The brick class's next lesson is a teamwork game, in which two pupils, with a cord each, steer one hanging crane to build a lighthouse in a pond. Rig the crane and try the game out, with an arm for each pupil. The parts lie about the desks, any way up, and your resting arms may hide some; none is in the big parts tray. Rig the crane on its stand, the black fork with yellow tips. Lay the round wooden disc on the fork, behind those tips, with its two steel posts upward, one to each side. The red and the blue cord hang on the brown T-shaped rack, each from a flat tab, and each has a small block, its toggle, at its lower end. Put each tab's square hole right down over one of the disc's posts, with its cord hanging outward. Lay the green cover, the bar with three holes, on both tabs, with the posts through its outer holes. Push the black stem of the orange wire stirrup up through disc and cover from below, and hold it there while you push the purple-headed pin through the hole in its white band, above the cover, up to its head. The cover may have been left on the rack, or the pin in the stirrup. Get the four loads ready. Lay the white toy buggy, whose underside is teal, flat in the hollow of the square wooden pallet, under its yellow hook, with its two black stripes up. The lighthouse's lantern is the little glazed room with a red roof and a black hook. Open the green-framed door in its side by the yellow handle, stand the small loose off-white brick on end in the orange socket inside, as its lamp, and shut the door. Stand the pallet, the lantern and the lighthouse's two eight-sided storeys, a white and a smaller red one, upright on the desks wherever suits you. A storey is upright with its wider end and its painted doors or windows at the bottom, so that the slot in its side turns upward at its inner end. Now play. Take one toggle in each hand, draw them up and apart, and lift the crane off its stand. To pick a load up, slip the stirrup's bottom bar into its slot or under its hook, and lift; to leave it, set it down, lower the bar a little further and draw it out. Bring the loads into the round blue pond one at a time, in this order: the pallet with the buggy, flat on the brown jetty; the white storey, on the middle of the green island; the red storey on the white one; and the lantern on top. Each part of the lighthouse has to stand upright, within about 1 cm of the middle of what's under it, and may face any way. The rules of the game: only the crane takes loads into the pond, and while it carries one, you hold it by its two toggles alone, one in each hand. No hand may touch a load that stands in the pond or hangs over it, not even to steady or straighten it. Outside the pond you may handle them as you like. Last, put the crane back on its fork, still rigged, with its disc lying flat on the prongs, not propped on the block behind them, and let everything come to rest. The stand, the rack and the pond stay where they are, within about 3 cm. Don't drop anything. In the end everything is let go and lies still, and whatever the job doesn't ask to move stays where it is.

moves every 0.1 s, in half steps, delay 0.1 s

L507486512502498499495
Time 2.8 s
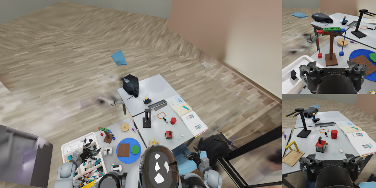C550 R600779336480557580597501524101e579747194 L410783343533559574592499460101e407713204

L516472526504496499495
L527448545509492498500
L534436555509490498500
L539432558512490498500
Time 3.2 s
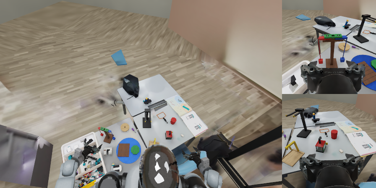C550 R600779336480557580597501524101e579747194 L413775351529556578594499465097e407715205

L539432558512492498500
L535446546509494498500
L527456537507496499500
L515478519e485490510
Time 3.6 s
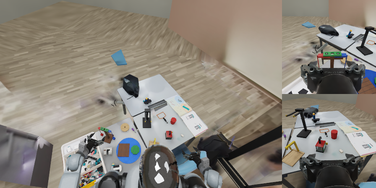C550 R600779336480557580597501524101e579747194 L420763361525550583596500471097e406719208

L507492505e488482504
hold
hold
hold
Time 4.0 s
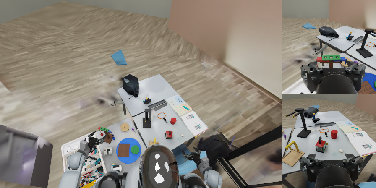C550 R600779336480557580597501524101e579747194 L420762361525550583596500471097e404718210

L507510518
L511520532
L510516525
L505514519e476486525
L505514522e475484526
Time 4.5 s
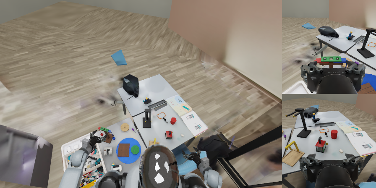C550 R600779336480557580597501524101e579747194 L422765367525549583596500471097e401719214

L507516518
L504512515
L503506513
L502504509
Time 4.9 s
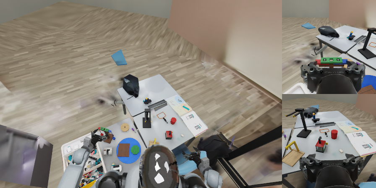C550 R600779336480557580597501524101e579747194 L423768370525550583596500471097e397717218

L502504509e489488512
L503506510e486488514
L505510509
L502508509
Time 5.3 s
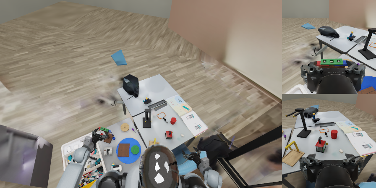C550 R600779336480557580597501524101e579747194 L424769371525550583596500471097e395716220

L501502507500500500460
L500502503500500500460
L501502502500500500460
L501500502500500500460
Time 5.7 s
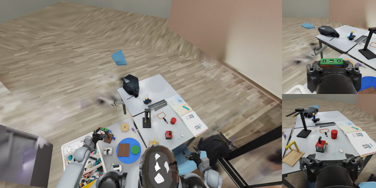C550 R600779336480557580597501524101e579747194 L424769372525550583596500471075e395716221

L500500500500500500460
L500500500500500500460
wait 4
L500476500
L500452500
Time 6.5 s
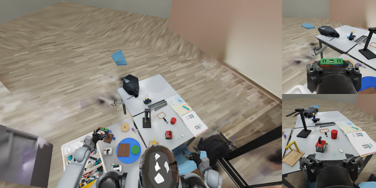C550 R600779336480557580597501524101e579747194 L423768372525550583596500471075e394716221

L521442506
L542452507501504502490
L562478509504508505490e478474523
L568502511504508505490e472468533
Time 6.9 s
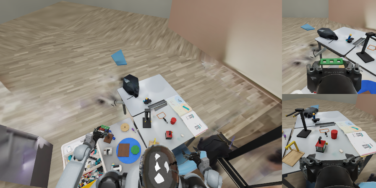C550 R600779336480557580597501524101e579747194 L430759374525549584595503470075e393715223

L576522505501510502490
L548512502501506502490
L547512503503504503490
L562516509503506503490
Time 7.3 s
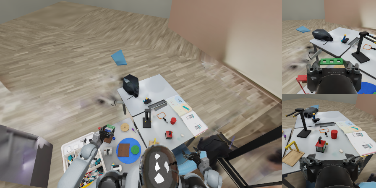C550 R600779336480557580597501524101e579747194 L441762375527548583594505466075e389712230

L576520508503510503490
L546510506501506502490
L545516502500504500490
L558522507501504502490
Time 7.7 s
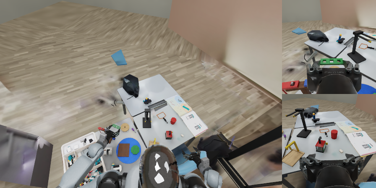C550 R600779336480557580597501524101e579747194 L454766377530548583592507462075e384708243

L573530505500508503490e468450603
L545520502501506502490
L540526498498506501490
L552534504
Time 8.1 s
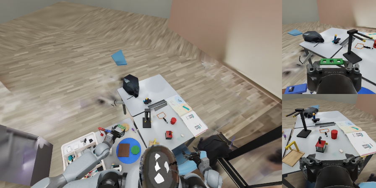C550 R600779336480557580597501524101e579747194 L463770378533547582591507459075e381698261

L561540502498506501490
L549534497497508503490
L538532500498506501490
L545538505499504498490e537502599
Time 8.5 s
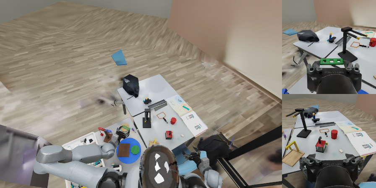C550 R600779336480557580597501524101e579747194 L473776379535548581590507457075e384681293

L559546503
L535526505
L537526504499504498490
L546538506497504497490
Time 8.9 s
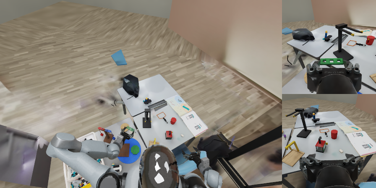C550 R600779336480557580597501524101e579747194 L482783379537548579589506455075e392683310

L558544505
L534526504
L537526504499504498490e520532528
L546538506e528546534
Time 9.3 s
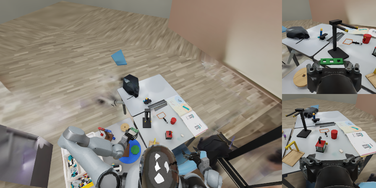C550 R600779336480557580597501524101e579747194 L492791380540549578588505452075e400690322

L556546506499504498490
L535526505
L532526508499502498490
L546538506
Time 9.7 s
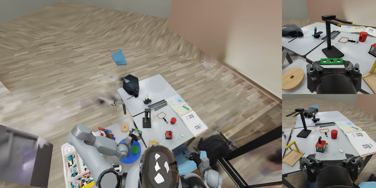C550 R600779336480557580597501524101e579747194 L501799381542549576587503450075e407697329

L558544505499504498490
L535526505
L532526508499502498490
L542532504
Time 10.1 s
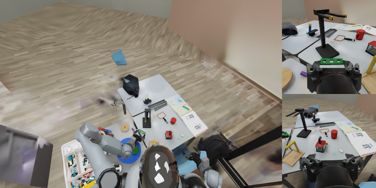C550 R600779336480557580597501524101e579747194 L509804382543550575586502449075e413703334

L544532503500504497490
L532526505
L519518505
L520512502e525504515
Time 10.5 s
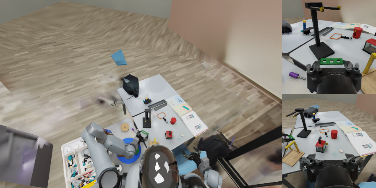C550 R600779336480557580597501524101e579747194 L517810382546549574585501447075e420708338

L515514503499502498490e525502515
L514514501
L509508505
L511508501
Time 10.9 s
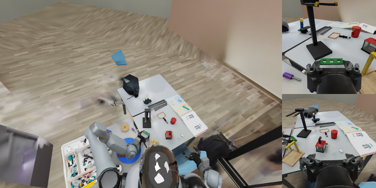C550 R600779336480557580597501524101e579747194 L519812382547550573584500446075e423709339

L511510501
L510508502
L511508501
L506506501
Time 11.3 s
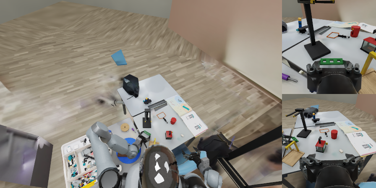C550 R600779336480557580597501524101e579747194 L521814382547550573584500446075e426710340

Le509494505
Le507492505
hold
hold
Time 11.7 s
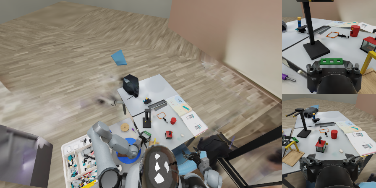C550 R600779336480557580597501524101e579747194 L522814382547550573584500446075e427711341

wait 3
L500512500
L500520500498502501490
L500524497
L500518497
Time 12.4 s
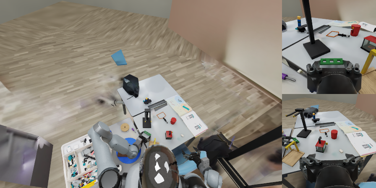C550 R600779336480557580597501524101e579747194 L521817383547550573584500446075e428712341

L501518494
L500516497
L500516497
L502512496
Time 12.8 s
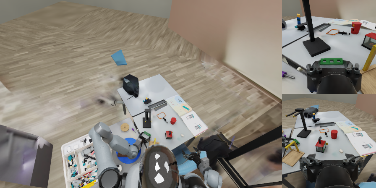C550 R600779336480557580597501524101e579747194 L521820383547550573584501446075e428713341

L502510496
L502510496
L502508496e508498504
L502504496e507496505
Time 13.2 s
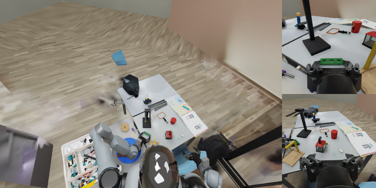C550 R600779336480557580597501524101e579747194 L521821382547550573584500446075e429714341

hold
hold
hold
L500500500498500501521
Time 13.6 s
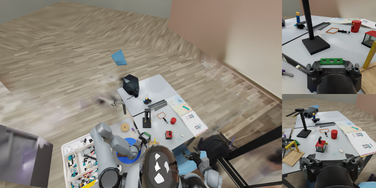C550 R600779336480557580597501524101e579747194 L521822382547550573584500446076e430714342

L500500500498500501521
L502500499500500500518
L503500497499500498507
hold
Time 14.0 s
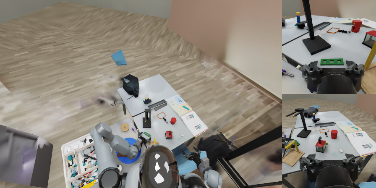C550 R600779336480557580597501524101e579747194 L521821382546551572584500446095e430714342

hold
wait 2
L488488479
L476476460
L455472464493498503506
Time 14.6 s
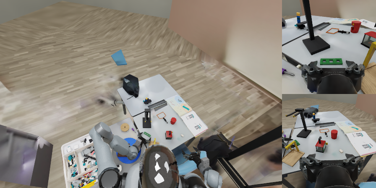C550 R600779336480557580597501524101e579747194 L519819379547551573584500446095e427711341

L444470476487496506506
L452474488489496506500
L452486501484494508500
L441490517476492509500e453444477
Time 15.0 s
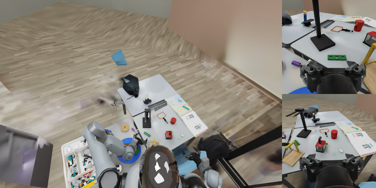C550 R600779336480557580597501524101e579747194 L508815376541561568586499449100e418702337

L449484526482492507500e460452476
L449488526484490508500
L443490525478490510500
L450486528484492508500
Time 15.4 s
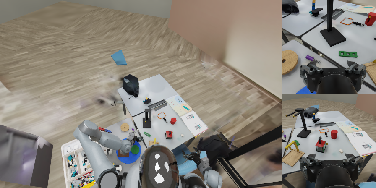C550 R600779336480557580597501524101e579747194 L496814380532574559590497456100e411692333

L447486530484492508500
L437492528478490510500
L447484536484492508500
L446488531484492508500
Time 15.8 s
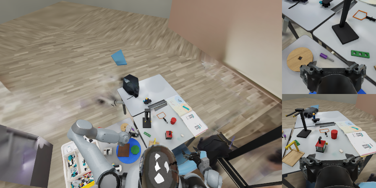C550 R600779336480557580597501524101e579747194 L485811385524583550592496462100e407684330

L436490532480490511500
L445486534485490510500
L451488532485492507500e495488494
L452492523484494508500e496492495
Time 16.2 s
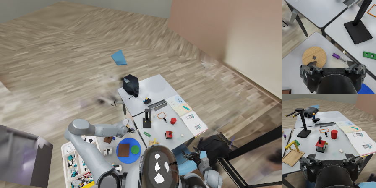C550 R600779336480557580597501524101e579747194 L473810390515592536595497468100e406679328

L456490528488492507500
L468492524491494505500
L477494516494496505500
L480494514495498504500
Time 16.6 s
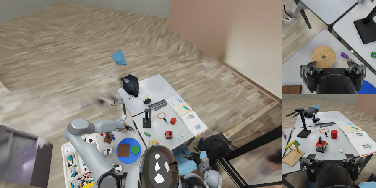C550 R600779336480557580597501524101e579747194 L467809393510594531596499472100e407677328

L483496511495498504500
L483496511495498504500
L486496509497498503500
L486496509497498503500
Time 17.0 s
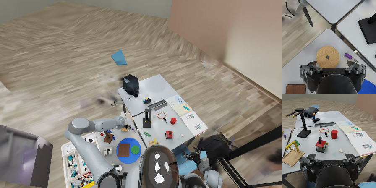C550 R600779336480557580597501524101e579747194 L464808394508596527596500474100e408676329

L485498507494498502500e519480510
L488496510e521476514
L486496509
L491500502
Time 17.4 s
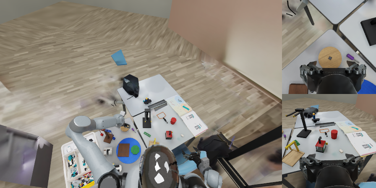C550 R600779336480557580597501524101e579747194 L462808395507596526597499474100e410674330

hold
hold
hold
hold
hold
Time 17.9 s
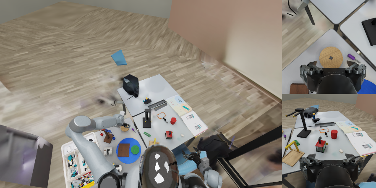C550 R600779336480557580597501524101e579747194 L462808396507596526597500475100e410674330

hold
L502522506498504501500
L503538510498508501500
L499532506498506501500
L498524507
L501526507e521504516
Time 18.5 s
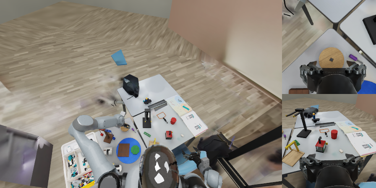C550 R600779336480557580597501524101e579747194 L462813398507597525596500471100e413676333

L502526506500502500500e522502518
L499520506
L500518503
L500512500
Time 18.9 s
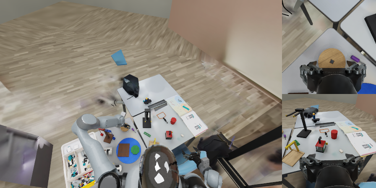C550 R600779336480557580597501524101e579747194 L462818399508597525595500470100e416677336

L501510502
L501512502
L503514500
L503514503e516500510
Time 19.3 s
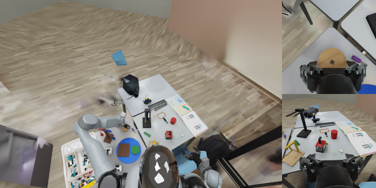C550 R600779336480557580597501524101e579747194 L462820399508597525595500470100e417678337

L503508503502500499460e515496509
L498504501500500500460
L500500500500500500460
L502500499500500500460
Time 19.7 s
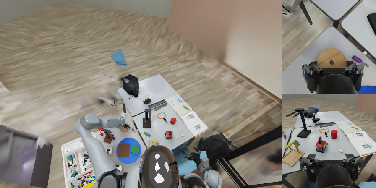C550 R600779336480557580597501524101e579747194 L462821399508597525595500470092e419678337

L502500499500500500460
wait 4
R487498506501498507500 L500474500
R474496509501494517500 L500448500
R466496512502492522500e540490498 L508434494503500495490
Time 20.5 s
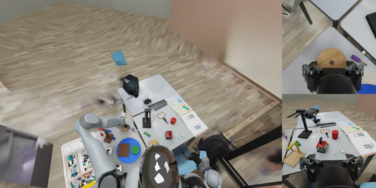C550 R596778338474554580596508526101e582747195 L463814399508596525595500470092e416674334

R467498514502494522500e547482495 L515436480506502488490
R465504508499494521500 L519440472506504488490
R465502508499494521500 L524444465507504484490
R464498513500494523500e539490504 L530448458509504480490
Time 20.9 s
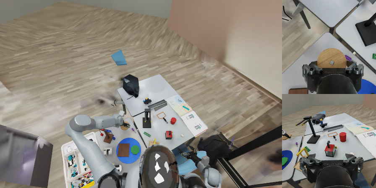C550 R588777340462548579592524530101e588746196 L467801394519593531594492467092e408668326

R464496513500494523500e551482502 L528452452508504478490
R478506502499494511500 L522470467506504485490
R480504504499496514500 L523468471506504485490
R471498508498496520500e536490507 L527454463509504480490
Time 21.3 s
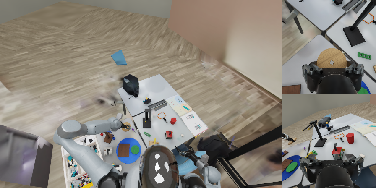C550 R584777341454544577588533533101e594745197 L471794388529589534592483464092e399667316

R467496514498494523500e549486509 L530446458511504478490
R480504504497496513500 L520470468504504486490
R481504505497498513500 L523468471506504485490
R472498510498496520500e536492512 L526454466510504481490
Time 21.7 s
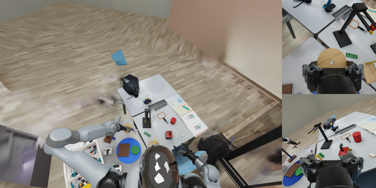C550 R577775344446537576581547536101e601743199 L476784381543582539588474460092e390669302

R466496512498494523500e548486515 L533448455510504477490
R480506504494496512500 L522468470506504485490
R479502506496498514500 L520468471507504484490
R470496511496496521500e539490517 L527456463511504478490
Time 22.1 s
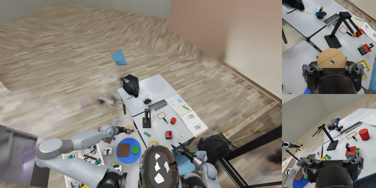C550 R573775345440533573575556536101e606743201 L480777375552574542583466456092e384675290

R468496511495496522500e550484521 L532452456510504477490
R464504509490494523500 L535456451511506476490
R458500511490494529500 L537458450514506470490
R472498513494496521500e536496525 L527474460508504478490
